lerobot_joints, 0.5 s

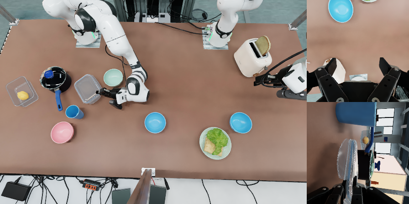R joints 57 65 -21 -74 -28 75 53, 488 -346 72, -12 -97 -21, -2 -21 98, 13. L joints 6 9 -4 -88 -3 88 5, 565 525 399, -17 -6 -98, -5 -100 7, 89. Camera 868 35 1036, -32 -1 -95, -2 100 0
{"right_j1.pos": 56.6, "right_j2.pos": 64.9, "right_j3.pos": -21.2, "right_j4.pos": -73.8, "right_j5.pos": -28.4, "right_j6.pos": 74.9, "right_j7.pos": 53.1, "right_grip.pos": 15, "left_j1.pos": 5.6, "left_j2.pos": 9.4, "left_j3.pos": -3.5, "left_j4.pos": -88.5, "left_j5.pos": -3.2, "left_j6.pos": 88.0, "left_j7.pos": 5.2, "left_grip.pos": 100}

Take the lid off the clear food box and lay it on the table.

{"right_j1.pos": 55.8, "right_j2.pos": 67.4, "right_j3.pos": -20.9, "right_j4.pos": -70.4, "right_j5.pos": -27.2, "right_j6.pos": 72.8, "right_j7.pos": 52.9, "right_grip.pos": 0, "left_j1.pos": 5.6, "left_j2.pos": 9.4, "left_j3.pos": -3.5, "left_j4.pos": -88.5, "left_j5.pos": -3.2, "left_j6.pos": 88.0, "left_j7.pos": 5.2, "left_grip.pos": 100}
